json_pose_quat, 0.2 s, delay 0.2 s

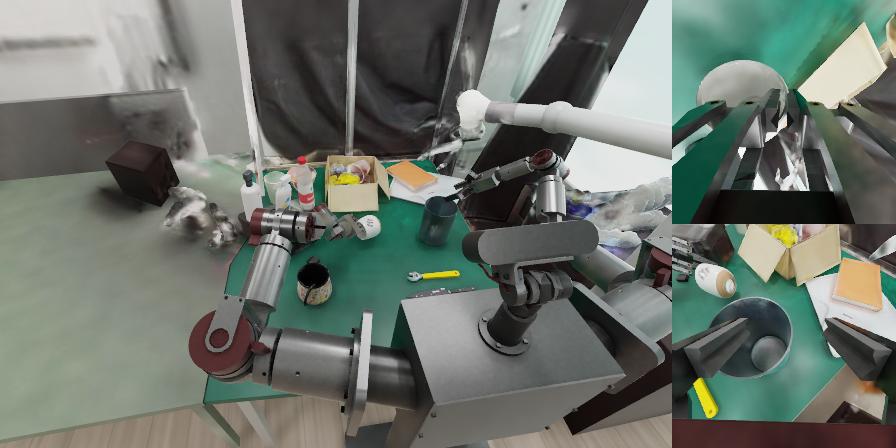R 686 -296 208, 49 51 -71, 72 -69 0, 81. L 695 71 93, 72 -37 -59, 68 51 53, 7. Camera -253 277 1004, 72 -9 -69, -13 -99 -1
{"right": {"position": [0.686, -0.296, 0.208], "rotation": [0.148, -0.851, -0.364, -0.349], "gripper": 0.081}, "left": {"position": [0.695, 0.071, 0.093], "rotation": [0.452, 0.493, 0.742, 0.054], "gripper": 0.007}}

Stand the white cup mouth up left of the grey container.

{"right": {"position": [0.685, -0.294, 0.206], "rotation": [0.149, -0.851, -0.365, -0.348], "gripper": 0.082}, "left": {"position": [0.697, 0.071, 0.097], "rotation": [0.455, 0.489, 0.742, 0.053], "gripper": 0.000}}
